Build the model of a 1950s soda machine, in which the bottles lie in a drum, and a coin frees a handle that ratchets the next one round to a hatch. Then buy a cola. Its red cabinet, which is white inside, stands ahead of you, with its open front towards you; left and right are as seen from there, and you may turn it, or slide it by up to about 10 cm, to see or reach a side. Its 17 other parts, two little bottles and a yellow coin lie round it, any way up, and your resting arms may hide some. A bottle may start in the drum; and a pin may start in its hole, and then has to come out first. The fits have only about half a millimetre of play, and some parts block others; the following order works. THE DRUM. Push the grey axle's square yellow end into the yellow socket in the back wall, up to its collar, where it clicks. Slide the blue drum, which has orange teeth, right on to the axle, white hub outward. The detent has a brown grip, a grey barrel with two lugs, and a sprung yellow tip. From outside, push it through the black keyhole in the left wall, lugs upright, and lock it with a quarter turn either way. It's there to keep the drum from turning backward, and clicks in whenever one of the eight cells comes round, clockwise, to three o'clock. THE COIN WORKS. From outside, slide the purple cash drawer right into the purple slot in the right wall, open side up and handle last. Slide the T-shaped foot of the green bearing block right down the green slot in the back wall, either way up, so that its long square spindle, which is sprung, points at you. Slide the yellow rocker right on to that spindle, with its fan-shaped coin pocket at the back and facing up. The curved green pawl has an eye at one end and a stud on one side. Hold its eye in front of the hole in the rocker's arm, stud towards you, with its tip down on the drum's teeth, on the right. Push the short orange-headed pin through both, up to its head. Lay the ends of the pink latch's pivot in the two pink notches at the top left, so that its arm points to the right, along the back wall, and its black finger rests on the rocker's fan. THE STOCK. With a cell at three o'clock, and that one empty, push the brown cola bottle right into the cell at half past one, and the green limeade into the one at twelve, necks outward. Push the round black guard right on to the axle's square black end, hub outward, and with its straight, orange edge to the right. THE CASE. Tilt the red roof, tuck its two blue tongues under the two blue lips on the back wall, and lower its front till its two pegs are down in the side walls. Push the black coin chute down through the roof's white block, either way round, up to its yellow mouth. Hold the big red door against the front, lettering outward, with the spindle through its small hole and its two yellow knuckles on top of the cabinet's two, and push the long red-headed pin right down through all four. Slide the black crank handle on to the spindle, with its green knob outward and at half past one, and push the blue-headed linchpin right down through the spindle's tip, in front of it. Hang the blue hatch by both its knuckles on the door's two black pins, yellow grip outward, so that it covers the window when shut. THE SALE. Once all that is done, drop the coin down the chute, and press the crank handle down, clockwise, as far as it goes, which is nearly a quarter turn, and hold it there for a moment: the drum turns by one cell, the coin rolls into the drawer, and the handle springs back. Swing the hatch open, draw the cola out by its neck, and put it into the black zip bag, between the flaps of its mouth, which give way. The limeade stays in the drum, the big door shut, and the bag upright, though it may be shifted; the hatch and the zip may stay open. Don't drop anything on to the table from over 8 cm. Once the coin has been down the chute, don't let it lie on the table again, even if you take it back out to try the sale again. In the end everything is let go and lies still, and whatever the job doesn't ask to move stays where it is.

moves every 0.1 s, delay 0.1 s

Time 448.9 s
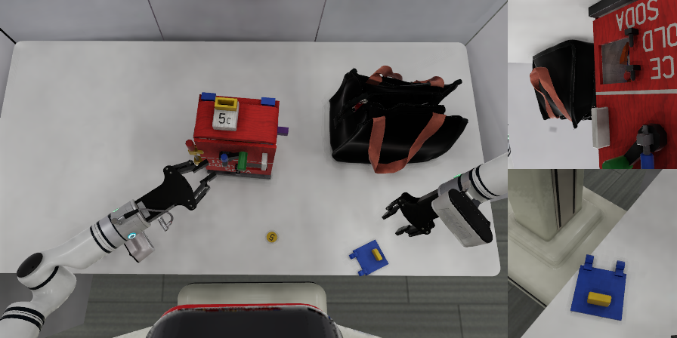C575 R573701274459588478437490577037e604602246 L478665296583502556444494583021e409635205

R507506492496496499500
R506505493496497499500
R504505494496498499500
R503504495497498499500
R502503496
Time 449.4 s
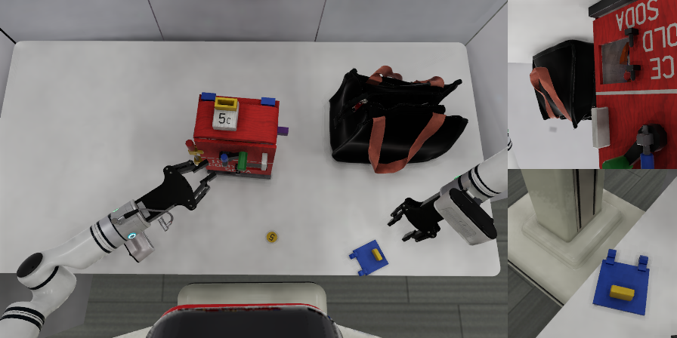C575 R576704271462588470433497575037e600604251 L478665296583502556444494583021e409635205

R503503496498498500500
R504503495497498500500
R502503496
R500502497
R500500498
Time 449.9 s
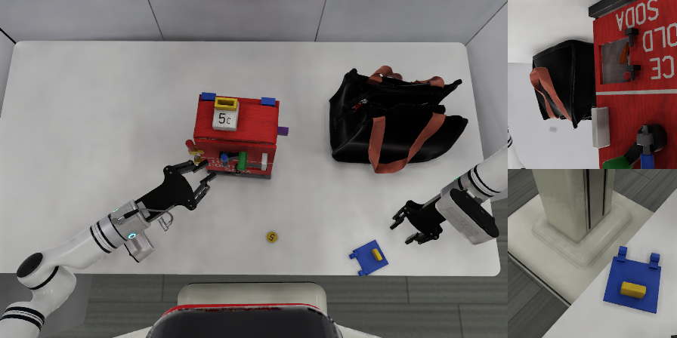C575 R578705269463587467432499573037e597606253 L478665296583502556444494583021e409635205

hold
hold
R488502489
R480503481
R484502481
R490504486
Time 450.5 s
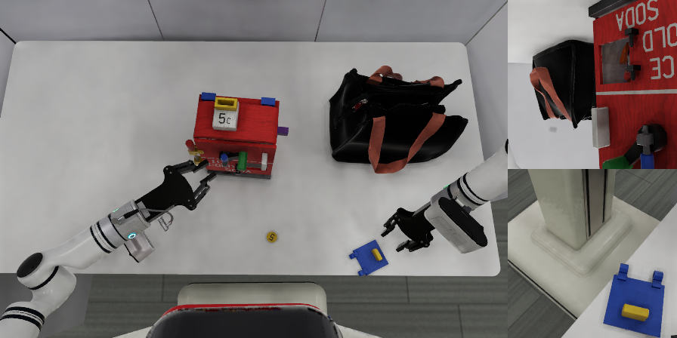C575 R572706265463586466432499573037e600605249 L478665296583502556444494583021e409635205

R489505488500500499500
R491504491
R495505494
R497507495
R496508495
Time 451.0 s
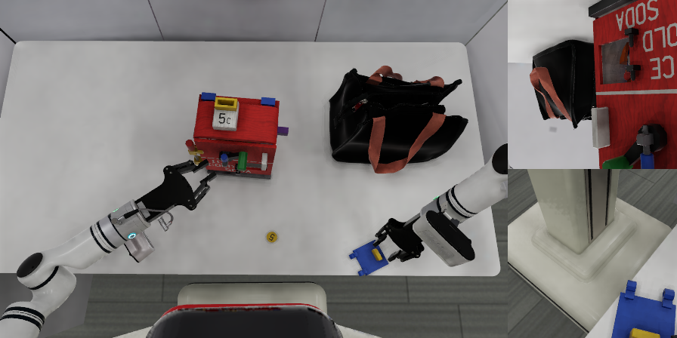C575 R569708260464587466432500573037e603606245 L478665296583502556444494583021e409635205

R495507496
R496506497
R497504498
R497505498
R497506497
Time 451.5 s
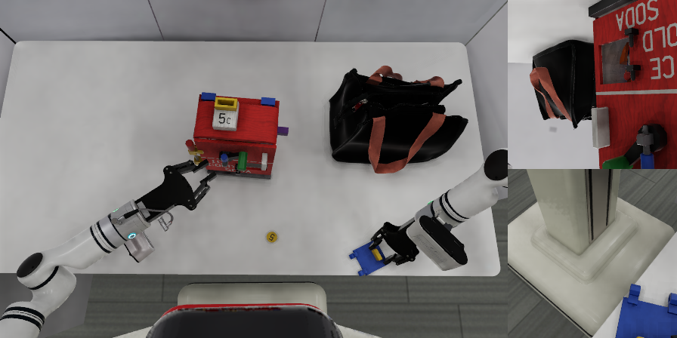C575 R567711259464587466431500573037e602607245 L478665296583502556444494583021e409635205

R498505497
R499502499499500500463
R500501500499500500463
R500500500500500500476
R500500499500500500476
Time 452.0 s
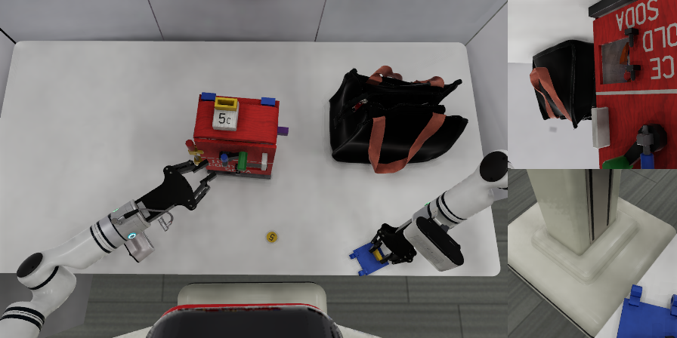C575 R567712258464587465431501573026e601608245 L478665296583502556444494583021e409635205

R500500499500500500476
hold
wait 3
R500495500
R500489500
R489480507504502498490
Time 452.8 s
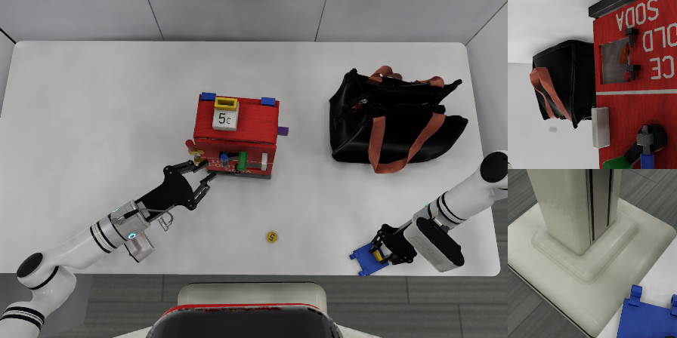C575 R566711258464587465431501573026e603607244 L478665296583502556444494583021e409635205

R478473513508504497490
R473476517512502497490
R476482517513502496490
R476486516512501497490
R475487516513501497490
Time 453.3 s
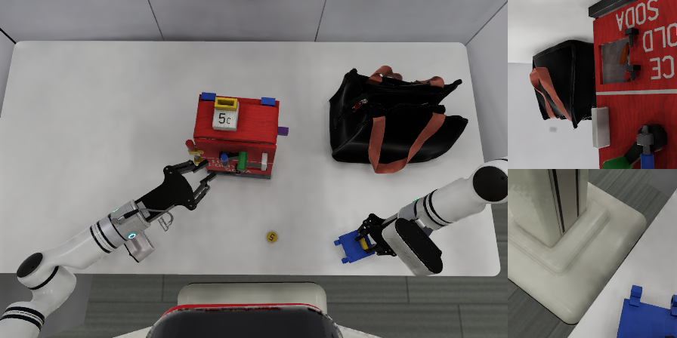C575 R555701264468593482437493577026e608598241 L478665296583502556444494583021e409635205

R472486518515501497490e502498498
R478489512511499499490e501502498
R478491512512499500490
R474490516516501499490
R476491511512499501490
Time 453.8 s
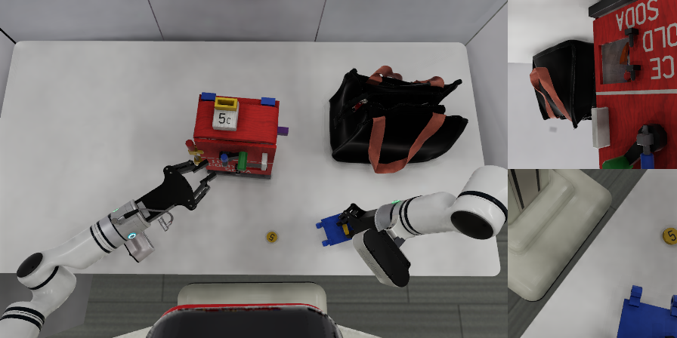C575 R546696271472596501439481577026e609597241 L478665296583502556444494583021e409635205

R478494509512498501490
R477494513516500501490
R472493511516499503490
R476496510515500503490
R478497510515501503490
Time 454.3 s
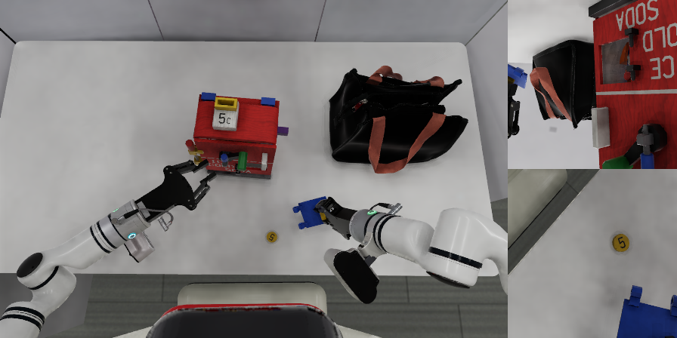C575 R533692278470592527439460569026e607606237 L478665296583502556444494583021e409635205

R477497509515501504490
R477497510515501505490
R477498510516502506490
R479499509515502505490
R481500508514502505490e480520461
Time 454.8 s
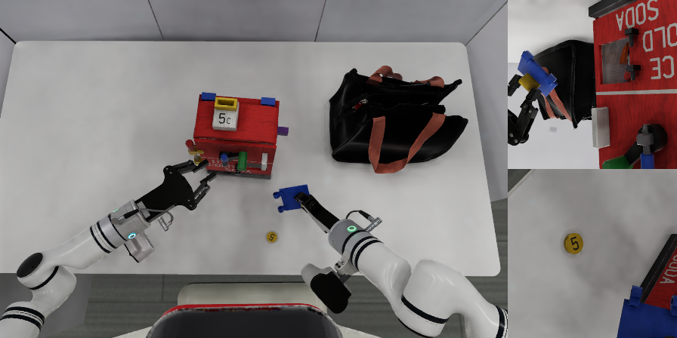C575 R522691285465576554444436553026e599622217 L478665296583502556444494583021e409635205

R480499510516502506490
R479501510518503507490
R480502509516503507490
R481501508515503506490e441512447
R482500509516504506490
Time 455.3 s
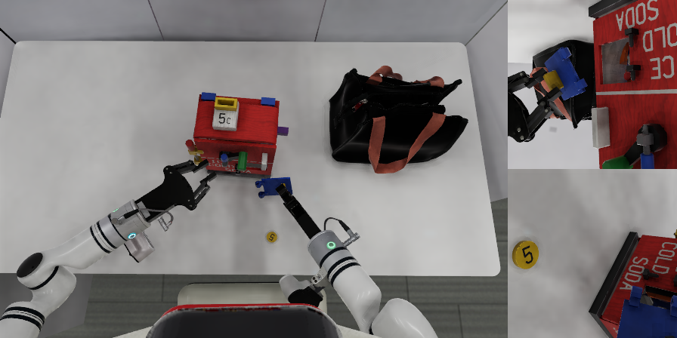C575 R514691290461556573452420536026e586630195 L478665296583502556444494583021e409635205

R481502507515504507490
R488503504507503506490
R490498507507505507490
R490498508510503505490
R491501507508504508490
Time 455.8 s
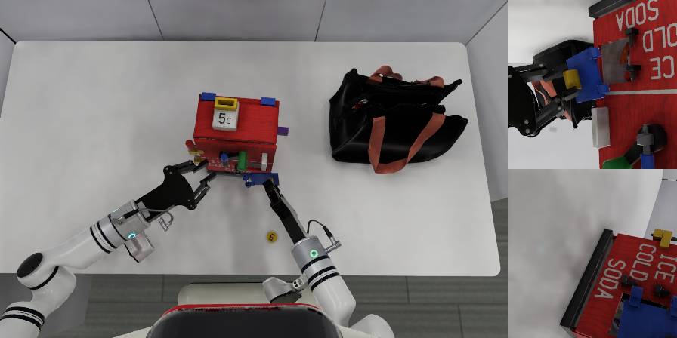C575 R506691293460534585459410516026e550632180 L478665296583502556444494583021e409635205

R494500506506504506490
R495500505504503505490
R494499504505502504490
R493499505506501503490
R493500505505501504490
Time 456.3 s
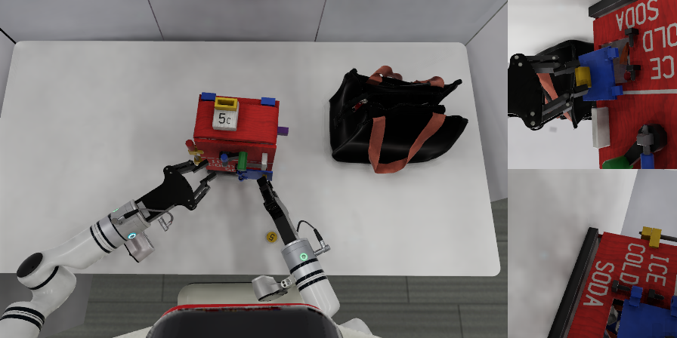C575 R503691295463521590466406508026e553636187 L478665296583502556444494583021e409635205

R495499504504501503490
R497499502
R499499501
hold
hold
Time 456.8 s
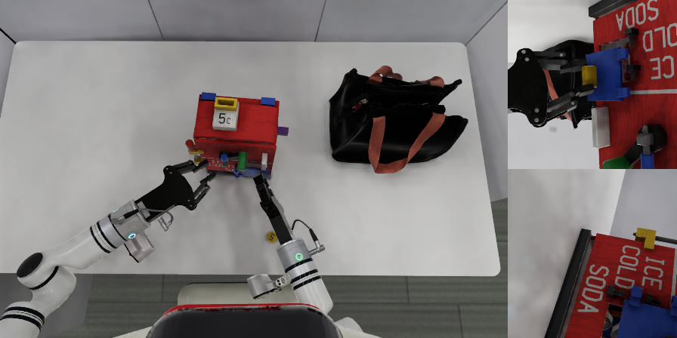C575 R502691296463516591469405504026e556639193 L478665296583502556444494583021e409635205

R500499504
R500499506
R500500507
R501500508
R501500508501500499490
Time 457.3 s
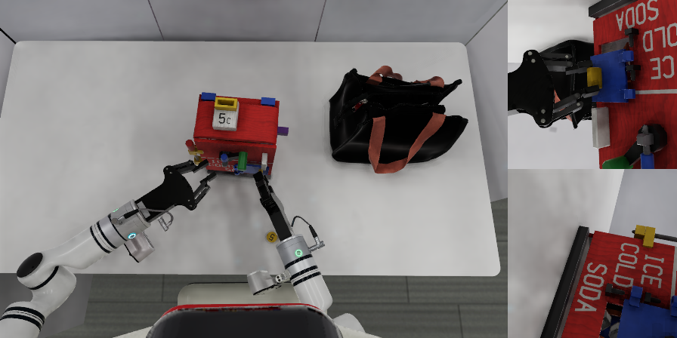C575 R501691299463516591469405504026e556639195 L478665296583502556444494583021e409635205

R500501504e507502509
hold
hold
R502501500
R501501500
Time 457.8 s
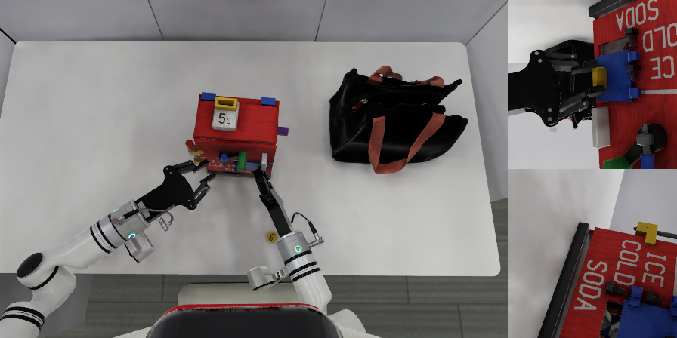C575 R501691300463515592469405503026e558640197 L478665296583502556444494583021e409635205

R501503500
R500503501
R500503501
R500502501
R500503500e506502508
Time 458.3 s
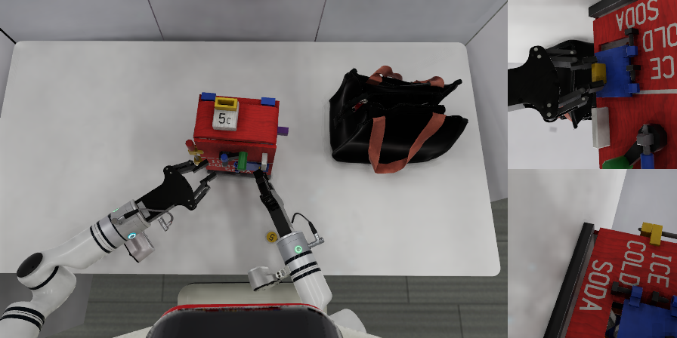C575 R502692300463515591468405503026e558640198 L478665296583502556444494583021e409635205

R500503501e506502509
R500503500
R500503500
R500505500
R499506501
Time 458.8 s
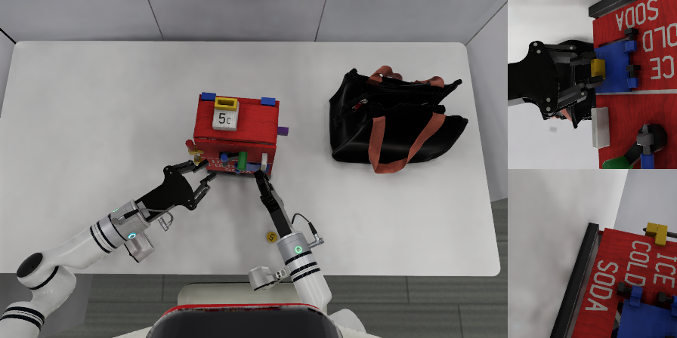C575 R502694300463515592468405503026e559641201 L478665296583502556444494583021e409635205

R499505501
R499503500
R500502500
hold
hold
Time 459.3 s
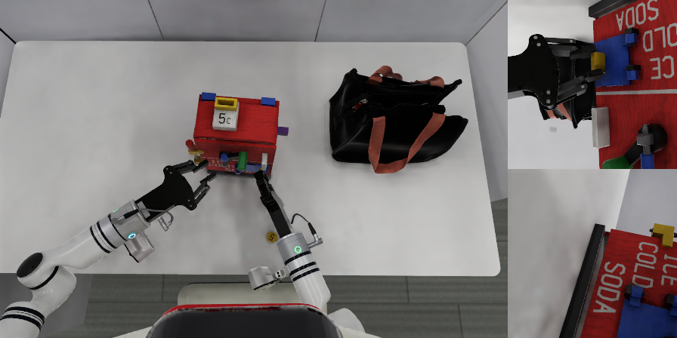C575 R502696300463515592468405503026e558641204 L478665296583502556444494583021e409635205

Re503500504
Re503500504
hold
hold
hold
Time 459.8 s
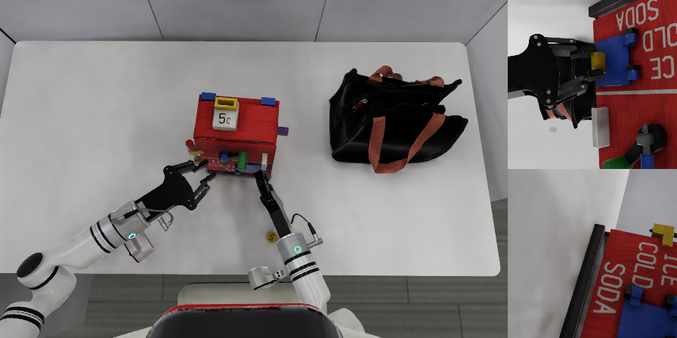C575 R502696300463515592469405503026e559642205 L478665296583502556444494583021e409635205

R500501500500500500514
R500500500500500500513
R500500500500500500511
hold
hold
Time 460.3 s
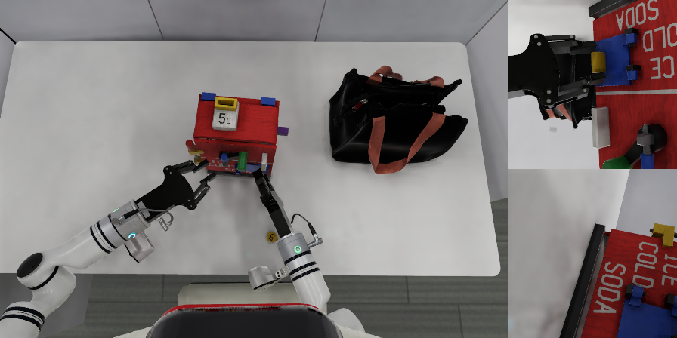C575 R502696300463515592469405503037e559642204 L478665296583502556444494583021e408634205

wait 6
R502499494 L497500494499505505500
R505498488 L494500488498511510500
R508498486 L495504485496512515500
R509498487 L498508485495511517500
R510498492500500501500 L501509485495508517506
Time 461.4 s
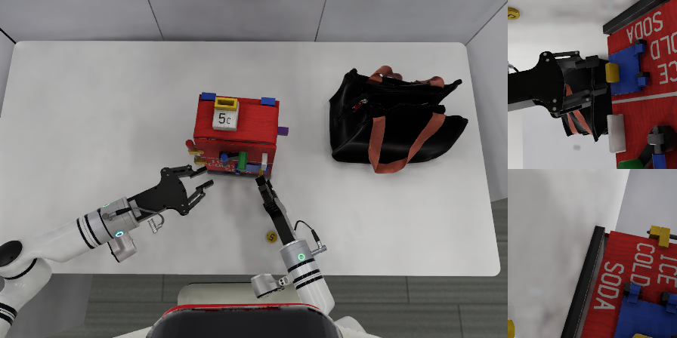C575 R504695296463515592469405503037e561641202 L478665291588516544457492590021e399628208

R511499496 L502511489495505516506
R513500499500499502500 L505511489495504516506
R513500499e517498506 L504512491495503516500
R513500499500498501500 L505511491496502516500e480473524
R512500499 L505511492496502516500e482468535
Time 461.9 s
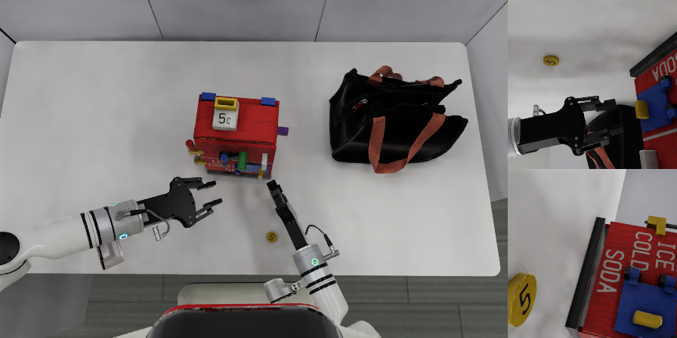C575 R510695294461515591471404503037e567640202 L481670285583544534465494594028e386615215

R513499500500499501500 L506514494497502516500
R507499500 L504507498500502511500
R507499500500499501500 L508503499502503513500
R510499500499499502500 L511510495496500517507e518531507
R514500500500499502500 L514517494496499522507e531547513
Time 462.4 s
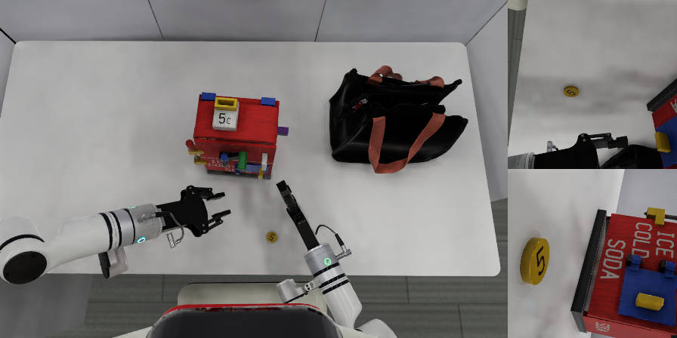C575 R515695294459515590473404503037e572639203 L484676279572564526468497595030e384605232

R515500501500498502500 L515517500497495522506e543547527
R515501501500498502500 L520514497497496518500
R523501502499497502500 L523513493494497516500
R528501502499497503500 L524514491493497516500
R535502503499497503500 L521511494495497514500
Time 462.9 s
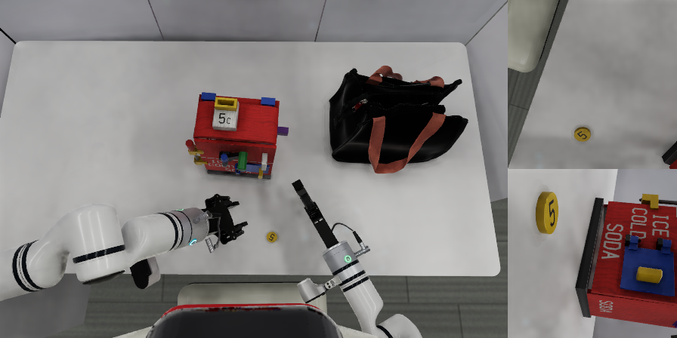C575 R524695294456513589478402504037e578637207 L491685277543588522460496592036e404622246

R535502503499496503500 L519509494496498511500
R531501503500496502500 L514507496497498508500
R516500501 L515508496496496508500
R502500500 L517511496495494510500
R497500499 L522513494493494510500
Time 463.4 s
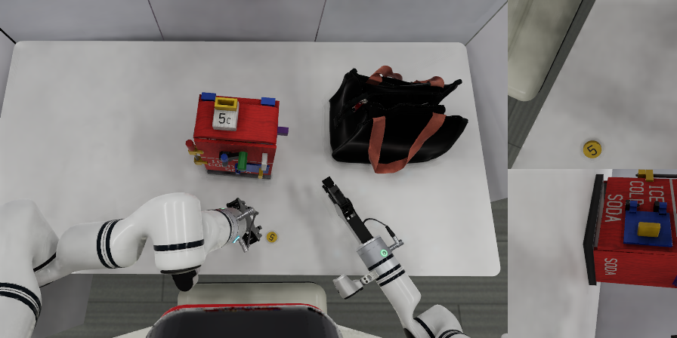C575 R537696296451513586482402504037e583635212 L498691275523596517453495588036e428624258

L523513492492493510500e551486515
L523513493492492509500e547482513
L522511497494494507500
L519509497495494505500
L513505495497496503500
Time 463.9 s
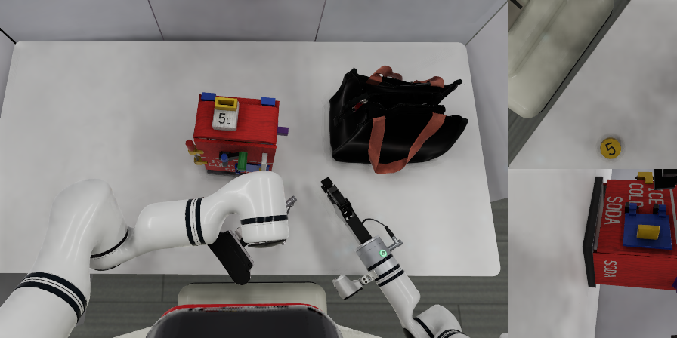C575 R537696295451512586482402504037e583635212 L507698275505600508441497581036e450619263

L511504496497497501500e515485507
L510505498497496501500e513482509
L508504503498496501500
L507503500498497501500
L507503498497497501500
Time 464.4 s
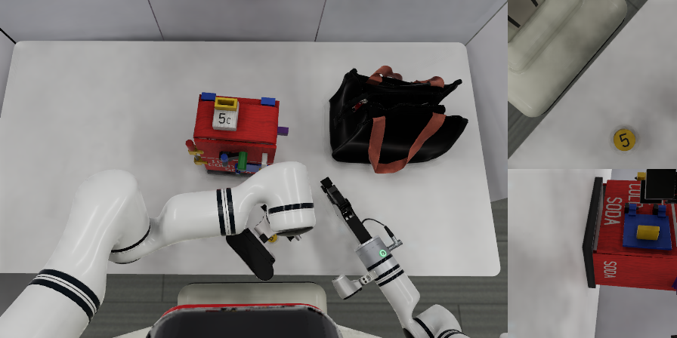C575 R537696295451512586482402504037e583635212 L511700275501600504435498576036e458614264

L507503498498497500500e510487504
L507503498498497500500e509485506
L506502500498497501500
L504501501
L503501497
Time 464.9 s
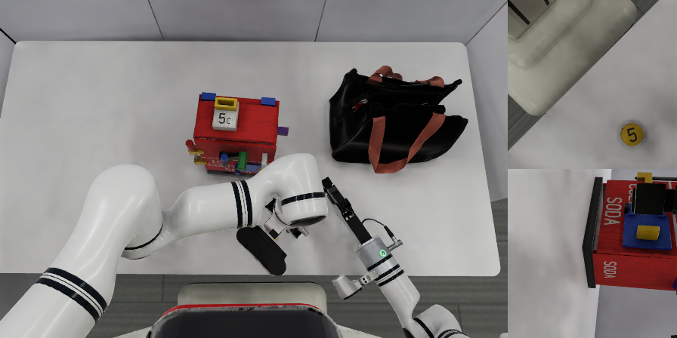C575 R537696295451512586482402504037e583635212 L513702275500600501431499572036e463610265

L501500497
L501500498
L501500498
L501500498
L501500498
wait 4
L496504497500508500500
L492508495500515500500
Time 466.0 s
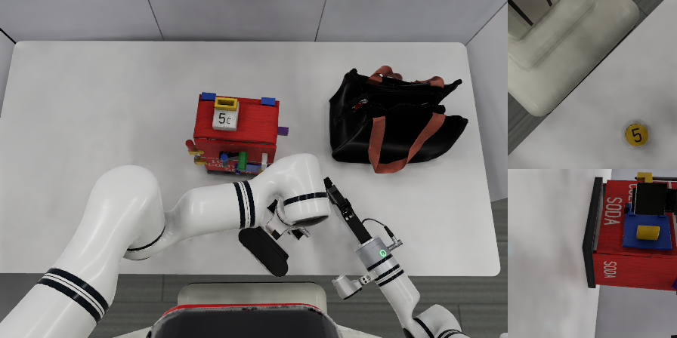C575 R537696295451512586482402504037e583635212 L514702275500600500431500572036e463609265

L488510494500516500500
L488509495500516500500
L489510495501517500500e492495507
L489510496501517500500e493493507
L491511496500515500500
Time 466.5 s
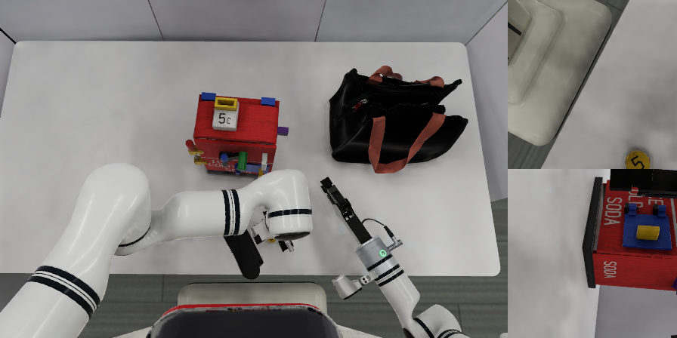C575 R537696295451512586482402504037e583635212 L509707270500600500459500591036e459611266

L493512497500511500500
L494512496500508500500
L495510497500507500500
L497506499500504500500e502494503
L498505501e504492503
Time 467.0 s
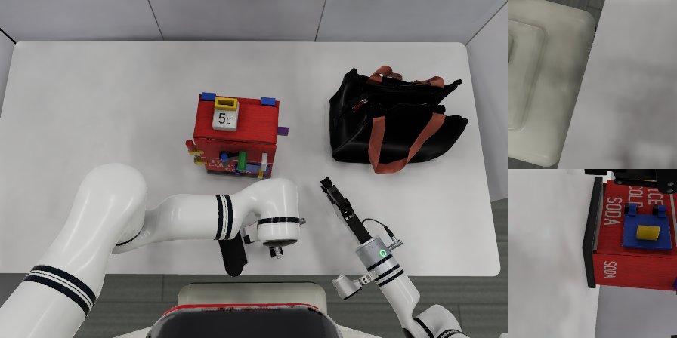C575 R537696295451512586482402504037e583635212 L507712268500600499475501597036e457611267

L499505503
L499506503
L499506501
L499505499
L498503500500500501493e503496501
